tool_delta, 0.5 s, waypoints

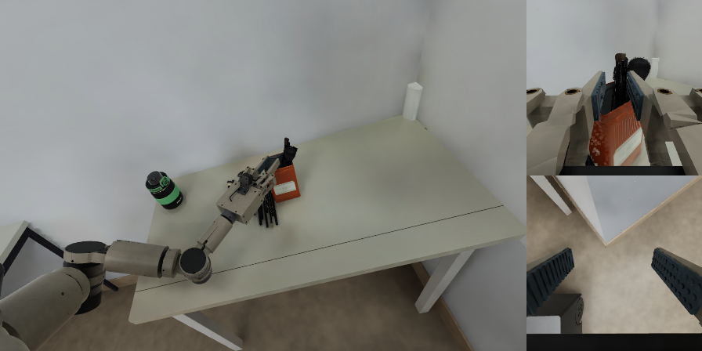R 472 827 -91, 22 91 34, 87 -2 -50, 76. L -96 460 492, 55 1 84, 84 3 -55, 23. Base. Head 32 50. Camera 624, -18 70 69, 97 25 0

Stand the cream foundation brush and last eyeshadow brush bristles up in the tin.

R500500500 L454447425537444479552 B500500502 E500500
